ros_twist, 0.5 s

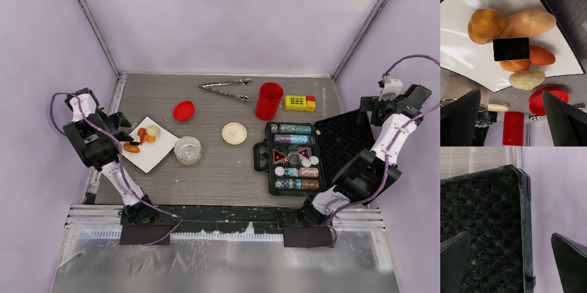R 328 -538 234, 70 -15 -70, -6 -99 16, 87. L 325 418 100, 2 -25 -97, 95 30 -6, 66. Camera -198 39 981, 47 -1 -88, 1 -100 1

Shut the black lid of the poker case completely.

right_twist: {linear: {x: 0.000, y: -0.030, z: -0.134}, angular: {x: -0.18, y: 0.50, z: -0.04}}
right_gripper: {position: 0.087}
left_twist: {linear: {x: -0.005, y: 0.005, z: -0.063}, angular: {x: 0.03, y: 0.05, z: 0.02}}
left_gripper: {position: 0.066}
